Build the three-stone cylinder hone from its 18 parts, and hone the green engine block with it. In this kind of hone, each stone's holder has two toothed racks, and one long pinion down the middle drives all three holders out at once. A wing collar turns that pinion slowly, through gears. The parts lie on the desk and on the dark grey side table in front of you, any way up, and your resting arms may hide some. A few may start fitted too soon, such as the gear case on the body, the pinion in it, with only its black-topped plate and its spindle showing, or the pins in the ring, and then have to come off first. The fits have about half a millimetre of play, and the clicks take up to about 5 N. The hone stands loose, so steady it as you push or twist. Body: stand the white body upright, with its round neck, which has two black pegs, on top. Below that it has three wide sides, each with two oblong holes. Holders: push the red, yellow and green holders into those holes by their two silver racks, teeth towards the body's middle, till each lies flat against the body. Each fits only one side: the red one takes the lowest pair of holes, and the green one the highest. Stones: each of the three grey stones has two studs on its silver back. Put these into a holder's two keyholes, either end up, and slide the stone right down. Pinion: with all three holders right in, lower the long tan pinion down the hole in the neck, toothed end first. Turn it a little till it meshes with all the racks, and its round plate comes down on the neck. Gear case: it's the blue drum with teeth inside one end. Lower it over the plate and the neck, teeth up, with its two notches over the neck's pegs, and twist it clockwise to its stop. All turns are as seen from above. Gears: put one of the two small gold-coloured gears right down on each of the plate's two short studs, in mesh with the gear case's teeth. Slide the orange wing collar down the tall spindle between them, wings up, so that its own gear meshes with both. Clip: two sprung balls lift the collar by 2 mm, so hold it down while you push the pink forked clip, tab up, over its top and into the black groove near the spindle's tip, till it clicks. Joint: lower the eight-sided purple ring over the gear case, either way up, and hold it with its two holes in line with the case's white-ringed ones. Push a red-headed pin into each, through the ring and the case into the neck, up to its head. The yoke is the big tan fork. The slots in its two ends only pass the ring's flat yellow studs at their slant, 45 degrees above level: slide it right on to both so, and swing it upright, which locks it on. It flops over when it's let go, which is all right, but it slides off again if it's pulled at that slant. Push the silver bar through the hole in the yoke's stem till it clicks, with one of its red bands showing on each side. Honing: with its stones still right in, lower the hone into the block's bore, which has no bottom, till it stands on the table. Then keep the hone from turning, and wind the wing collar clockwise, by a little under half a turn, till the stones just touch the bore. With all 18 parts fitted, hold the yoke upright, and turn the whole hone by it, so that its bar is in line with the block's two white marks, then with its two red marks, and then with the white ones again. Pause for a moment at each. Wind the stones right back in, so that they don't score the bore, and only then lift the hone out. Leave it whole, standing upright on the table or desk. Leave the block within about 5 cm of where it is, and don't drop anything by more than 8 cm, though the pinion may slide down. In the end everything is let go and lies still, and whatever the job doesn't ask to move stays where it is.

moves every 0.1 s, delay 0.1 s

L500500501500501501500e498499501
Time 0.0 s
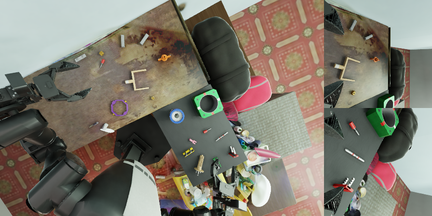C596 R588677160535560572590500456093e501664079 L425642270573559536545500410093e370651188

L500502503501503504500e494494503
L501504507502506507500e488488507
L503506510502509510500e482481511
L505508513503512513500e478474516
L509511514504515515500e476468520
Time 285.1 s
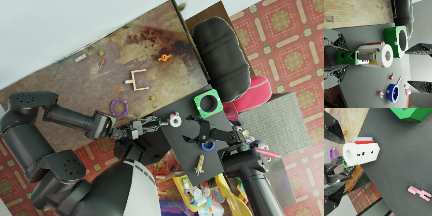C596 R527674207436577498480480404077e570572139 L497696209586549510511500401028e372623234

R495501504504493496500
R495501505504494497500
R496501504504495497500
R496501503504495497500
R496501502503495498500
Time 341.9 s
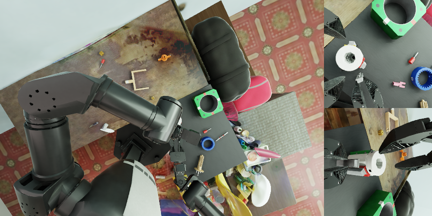C596 R519692198497551586600500503014e576615091 L518679214524597491464500407077e443578253

L501509499
L501509498
L502508499
L502507499
L501506499
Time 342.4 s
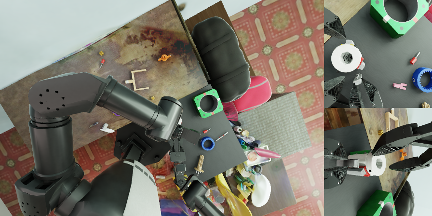C596 R519692198497551586600500503014e576615091 L519683214524597491464500407077e445580253

L501505499
L501505500
L501505499
L500504499
L500504499
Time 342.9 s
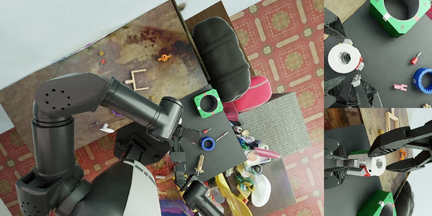C596 R519692198497551586600500503014e576615091 L519685214524597491464500407077e446582253

L501503500
L501503500
L501503499
L500502499500500500460
L500501500500500500460
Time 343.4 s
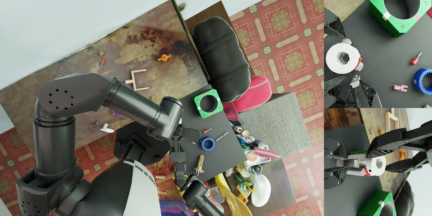C596 R519692198497551586600500503014e576615091 L520687214524597491464500407074e446583253

L500500500500500500460
L500500500500500500460
L500500500500500500460
L500500500500500500460
L500499500500493500490
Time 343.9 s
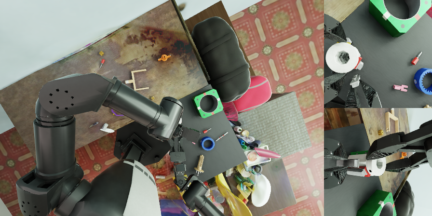C596 R519692198497551586600500503014e576615091 L520687214524597491464500407063e446583253

L500499500500485500490
L500499501500482500490
L500499501500482500490
L500499500499482500490
L499500500499482500490
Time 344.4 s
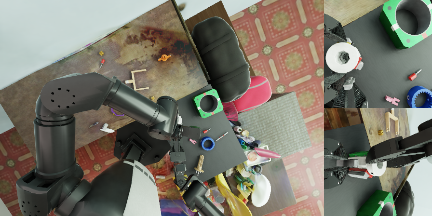C596 R519692198497551586600500503014e576615091 L520687214525597498491501400063e445584253

L499500500500482500490
L499500499500483500490
L499499499499483499490
L499499499499482499490
L499499499499482500490
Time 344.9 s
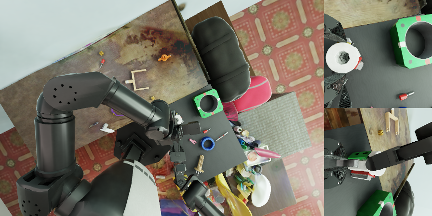C596 R519692198497551586600500503014e576615091 L520687215525597507524500403063e444587254

L500499498500482500490
L501499499500482500490
L500499498499483500490
L501499498499483499490
L500499498500482499490
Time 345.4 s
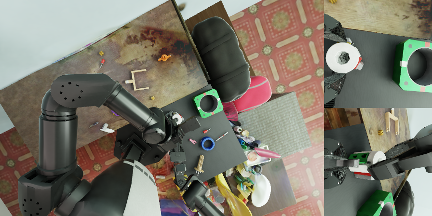C596 R519692198497551586600500503014e576615091 L519687215521597514555500417063e444592254

L500499497500482500490
L500499496499483500490
L501499497499483499490
L500499498500483500490e513499495
L500499497500483500490e516496494
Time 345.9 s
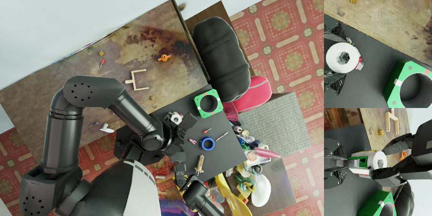C596 R519692198497551586600500503013e576615091 L519687215515597521580500440063e446597253

L500499498500483500490
L500500498500491500490
L501501497
L501502498
L500502498e503494499
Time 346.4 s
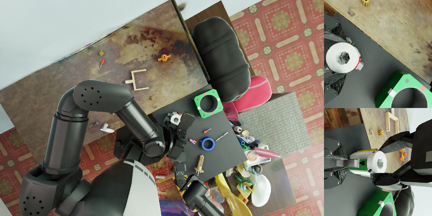C596 R519692198497551586600500503013e576615091 L519687215511596524589500455063e451597252

L500503498e503494499
L500504499
L500505498
L500506498
L500506498
L499506498
L499506498
L499506498
L499506498
L499506498
L499506498
L499506498
L499506498
L499506498
L499506498
L499506498
L499506498
L499506498
R500500503501499500490 L499506498
R500500506 L499506498
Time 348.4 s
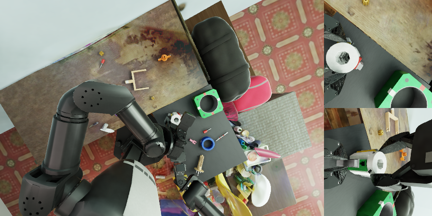C596 R519692198497551586600500504013e577615092 L519687215512596524589500455063e452596251

R501500507500499500490 L499506498
R501499506 L499506498
R502499506501499500490 L499506498
R501500506 L499506498
R501501505 L499506498
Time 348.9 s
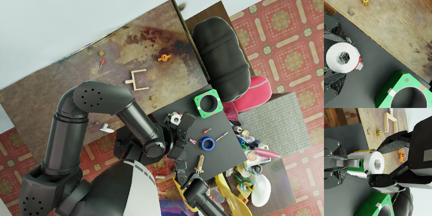C596 R520692201495550586600500505013e577615093 L519687215512596524589500455063e452596251

R500500505 L499506498
R500500503 L499506498
L499506498
L499506498
L499506498
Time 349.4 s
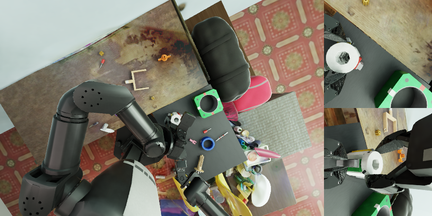C596 R520692202495550587600500506013e577615095 L520687215512596524589500455063e452596251

L499506498
L499506498
L499506498
L499506498
L499506498
L499506498
L499506498
L499506498
L499506498
R500500501499499500490 L499506498
R500500503 L499506498
R501498505 L499506498
R500500504 L499506498
R500502503 L499506498
R501502502 L499506498
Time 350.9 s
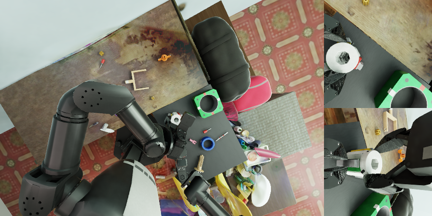C596 R520693204495551586600500506013e577615096 L520687215512596524589500455063e452596251

R501502501 L499506498
R500502501 L499506498
R500502502 L499506498
R500501503 L499506498
R500501503 L499506498
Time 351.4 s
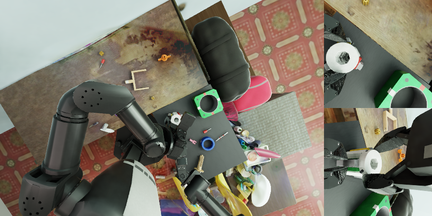C596 R520693205494551586600500506013e577615097 L520687215512596524589500455063e452596251

R500499504 L499506498
R500500504 L499506498
R499501504 L498506498
R499501503 L498506497
R499500503 L498506497
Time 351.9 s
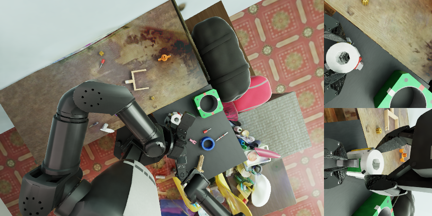C596 R520695205495551586600500506013e577616098 L520687215512596524589500455063e452596251

R500500502 L498506497
R500501502 L498506497
R499503502 L498506497
R499505501 L498506497
R499504501 L498506496
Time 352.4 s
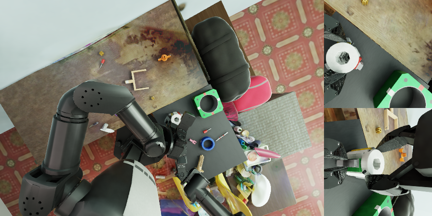C596 R520695205495550586600500506013e577617098 L520687216512596525590500455063e452596251

R498504500 L497506496
R498504500 L497506496
R499504500 L497506496
R498504500 L497506496
R498504500 L497506496
R498504500 L497506496
R498504500 L497506496
R498504500 L497506495
R498504500 L497506495
R498504500 L497506495
R498504499 L497506495
R498504499 L497506495
R499502500 L499503498
R500499500500500500490 L500500501500500500490
R500500500500500500514 L500500500500500500514
R500500500500500500511 L499500500500500500510
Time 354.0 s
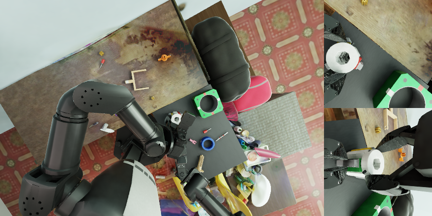C596 R520695206495550587600500505014e577617099 L520687216512596525590500456063e452595251

R500500500500500500508 L499500500500500500508
L500500499
hold
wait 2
R500498496 L500495499
R500496492 L499491498
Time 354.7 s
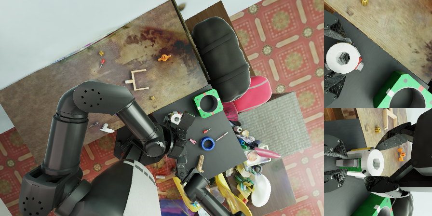C596 R520695206496550587600500505022e577617098 L520687216512596525590500456072e452595251

R500494488 L499486498
R500493487 L498485499
R500495491 L499488499
R501495490 L497491503
R502495488499501500500 L494492507
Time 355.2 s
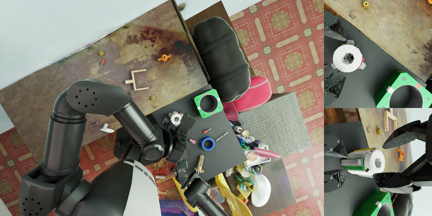C596 R521692201496550587600500505022e577615093 L519682215512596525589500455072e451592252

R503496486 L493492510
R502495487 L493492509e489490504
R504497486499501499500 L493493510e488490504
R504497486 L493495513
R504497487499501499500 L491497514
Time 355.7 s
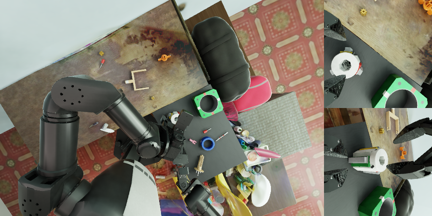C596 R523691194497551586600499504022e576612085 L516678219512596525589500455072e445589254

R504498487499502500500 L491497513
R503496488499502500500 L491497513
R504497487 L492497513
R502497491 L494498510
R504499490499501499500 L494498510
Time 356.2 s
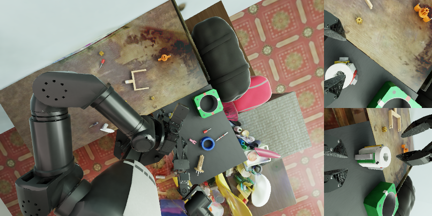C596 R525690188500552585600498501022e573609077 L511677225512596525590500455072e438587256

R503498489499501499500 L493498511
R504498487499502500500 L492497514
R504498487499502500500 L492498514
R504498487499501499500 L492498514
R504498488499501499500 L491498513
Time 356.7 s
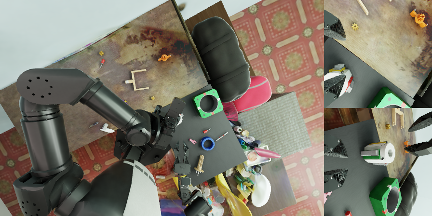C596 R528690182503554584600496499022e570606069 L508676231512596525589500455072e431586257

R505498487499502500500 L492497513
R504498488 L492498512
R504499488499502500500 L493498513
R504499488498502499500 L492498513
R503499488 L492497514
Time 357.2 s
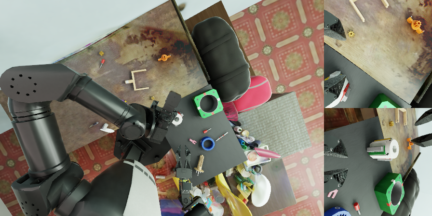C596 R530689175506556583600495496022e565603061 L504675236512596524589500455072e424586258

R504498488499501500500 L492498514
R505499487499502500500 L492498515
R504499487499502500500 L492498515
R503500487499502500500 L492497515
R503499488 L493498513
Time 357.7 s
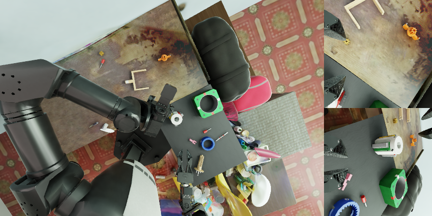C596 R533689169509557581600494494022e558600052 L500674243512596524589500455072e416585258

R503500488499501500500 L493498513
R504500487499502499500 L492498514
R504499487 L492497515
R503499487499502500500 L492498514
R505499487 L492498514
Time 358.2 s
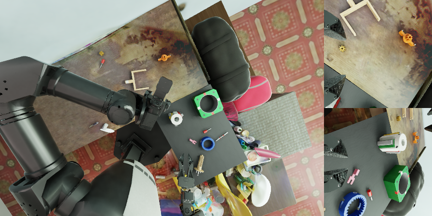C596 R535689162512558580599492491022e551597046 L496673249512596524589500455072e410585257

R504498488499501500500 L491498514
R505499488498502499500 L492497514
R504499489 L493498513
R504499489499502500500 L494498511
R506500487 L495499509
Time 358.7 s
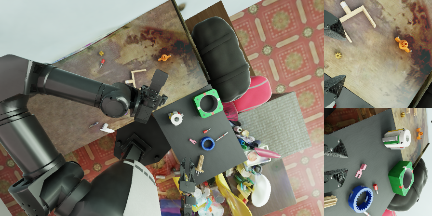C596 R538689156514560578599491489022e543592041 L492672255512596524589500455072e404585256

R505500486499501499500 L496499508e495495498
R506501485499502498500 L495499508e495495498
R506500486499502499500 L495498509
R505501485498502500500 L495499508
R506501485 L495499508
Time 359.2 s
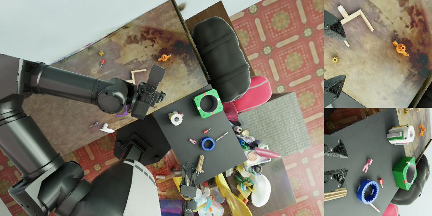C596 R540689149517561577598489486022e537588038 L490671258512596525589500455072e402584255

R505500490499501499500 L496499506
R505501489498502499500 L499499504
R505500488
R505499487499502499500
R507501485
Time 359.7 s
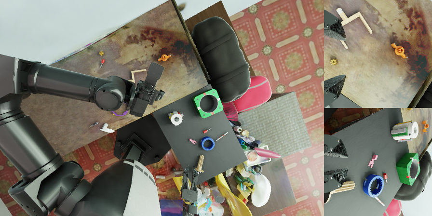C596 R543689143520563575598488484022e532583036 L489671260512596525590500455072e401584255

R506501485499502499500
R506501485
R505501485498502500500
R505501489
R504500490499501499500
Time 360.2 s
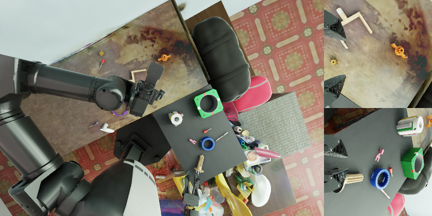C596 R546689136523564573597486481022e527579036 L489671260512596525590500456072e401584255

R505500488499502499500
R505501485
R504501487e487495498
R505501488499501499500e488496498
R506500491499502499500
